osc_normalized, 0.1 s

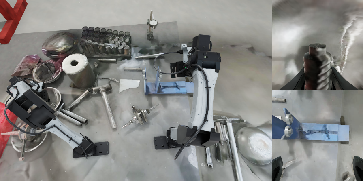R 275 -282 302, 47 -2 -88, -3 -100 1, 98. L 311 523 53, 16 6 -98, 18 -98 -3, 33. Camera -116 -34 873, 48 -2 -88, -9 -100 -2

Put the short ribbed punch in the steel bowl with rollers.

[0.000, 0.000, 0.000, 0.000, 0.000, 0.000, -1.00, 0.002, 0.003, -0.018, 0.000, 0.000, 0.000, 1.00]
